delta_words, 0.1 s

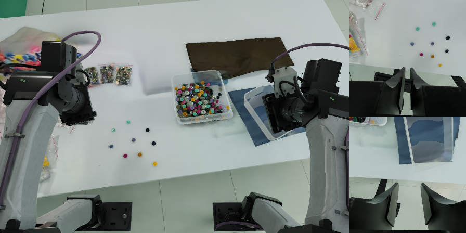R 301 618 265, -1 90 44, 95 -12 28, 41. L -226 594 259, -7 94 34, 97 -2 25, 9. Camera 1080, 1 91 41, 100 -2 0

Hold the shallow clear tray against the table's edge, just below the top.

R right 5 down 27 away 9 tipaway 4 ccw 7 tipright 3 close 1 L right 10 down 31 near 6 ccw 8 open 1
